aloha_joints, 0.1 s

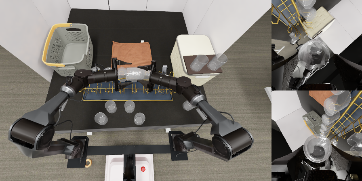R joints 20 80 -53 83 35 23, 334 -65 301, 51 78 -36, -61 3 -79, 67. L joints -19 92 -64 -89 51 -28, 327 -7 318, 25 -93 -26, 75 1 66, 92. Camera 0 0 850, 40 -6 -92, -5 -100 4
[-0.335, 1.606, -1.119, -1.558, 0.892, -0.493, 0.92, 0.355, 1.396, -0.923, 1.445, 0.609, 0.401, 0.67]

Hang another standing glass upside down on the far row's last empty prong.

[-0.251, 1.563, -1.076, -1.499, 0.965, -0.495, 0.92, 0.229, 1.391, -0.913, 1.428, 0.731, 0.339, 0.56]
